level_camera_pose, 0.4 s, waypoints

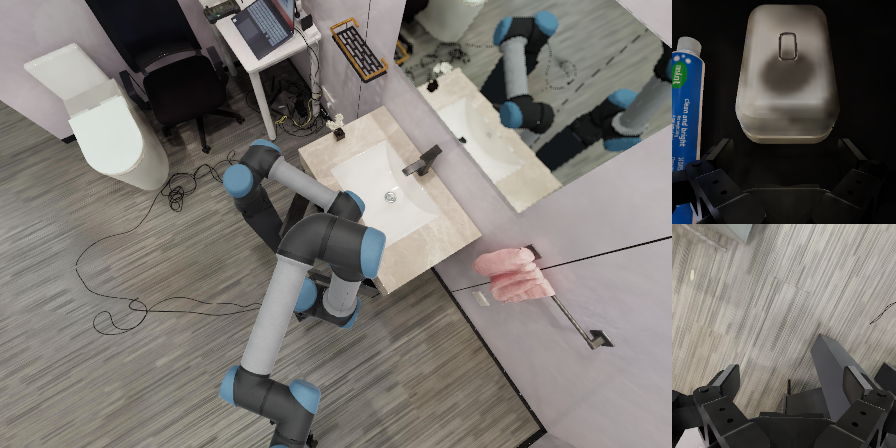R -116 1043 -292, 0 100 -1, -81 1 58, 85. L 199 1819 516, 14 76 63, 98 0 -22, 85. Camera 1848, 0 96 30, 100 0 0
R471761177500600499419501558085 L550955379514576563598500478085

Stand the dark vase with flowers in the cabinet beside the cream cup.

R471761177500600500419500558085 L525939387541563566591474469085
